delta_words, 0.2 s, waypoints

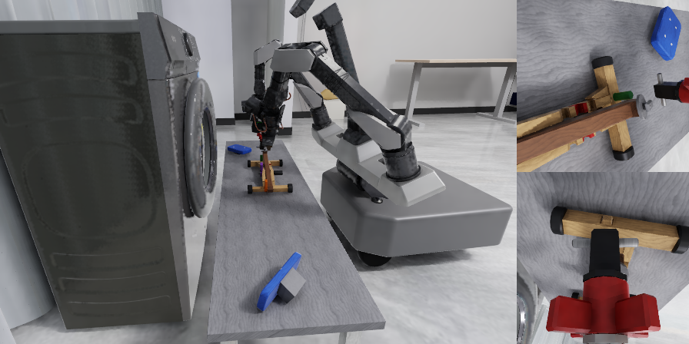R 25 308 1274, 4 56 -83, 98 14 15, 19. L 46 325 1100, 1 78 63, 20 -62 76, 34. Camera 770, 0 37 93, 100 1 0

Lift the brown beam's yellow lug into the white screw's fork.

R right 1 up 2 away 8 cw 6 tipright 8 close 19 L left 6 down 16 away 14 tipnear 5 ccw 27 tipright 19 open 1
